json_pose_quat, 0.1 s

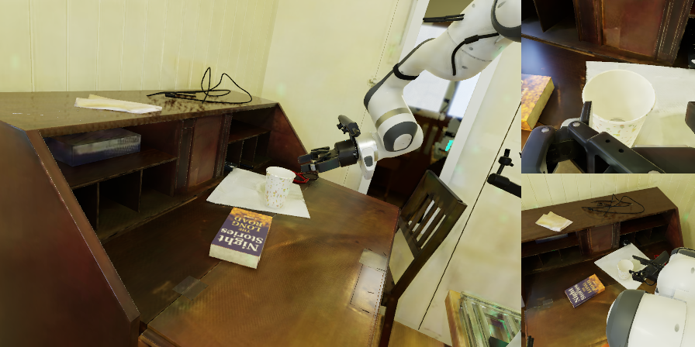R 563 -326 125, 83 36 -43, 38 -92 -3, 87. Camera 349 596 410, 31 -89 -34, -90 -39 19
{"arm": {"position": [0.563, -0.326, 0.125], "rotation": [0.117, -0.830, -0.158, -0.522], "gripper": 0.087}}

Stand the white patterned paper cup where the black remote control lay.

{"arm": {"position": [0.547, -0.323, 0.091], "rotation": [0.116, -0.814, -0.164, -0.545], "gripper": 0.088}}
